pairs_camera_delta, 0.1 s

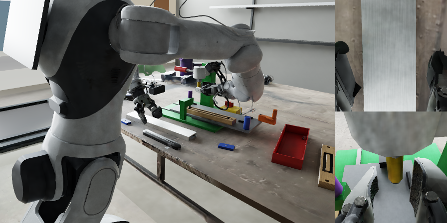R 150 -106 1155, -70 -11 71, 71 -26 66, 35. L -67 34 1083, 49 87 -11, -65 27 -72, 74. Camera 445, 0 -93 -36

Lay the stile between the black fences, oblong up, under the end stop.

R: grip=+1 | L: position x=+1 y=+8 z=+3 grip=-40
